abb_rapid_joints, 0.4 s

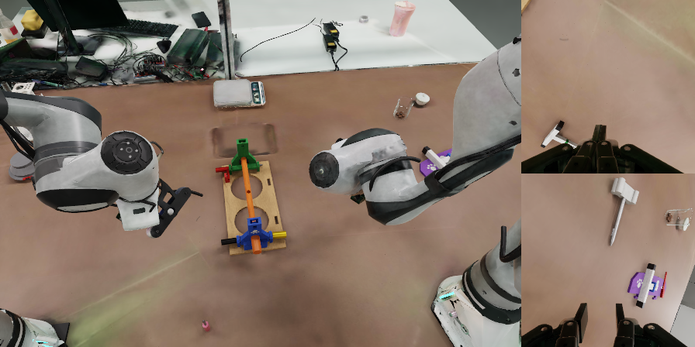R joints 45 -4 7 -154 -49 118 49, 312 -370 125, 39 -61 -69, 49 -50 71, 34. L joints -47 -18 -14 -156 30 132 43, 263 247 177, 34 25 -91, -81 57 -14, 1. Camera -202 3 857, 62 -6 -79, -10 -99 0
T_ROB_R: MoveAbsJ [44.9,-3.9,6.9,-153.9,-48.8,118.2,49.0], vmax, fine, tool0;
T_ROB_R: g_MoveTo 33.8;
T_ROB_L: MoveAbsJ [-46.7,-18.4,-13.9,-155.7,29.7,132.0,43.5], vmax, fine, tool0;
T_ROB_L: g_MoveTo 0.6;

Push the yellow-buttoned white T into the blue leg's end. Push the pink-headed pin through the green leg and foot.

T_ROB_R: MoveAbsJ [39.5,-8.7,2.5,-157.2,-49.5,122.6,62.4], vmax, fine, tool0;
T_ROB_L: g_MoveTo 0.0;
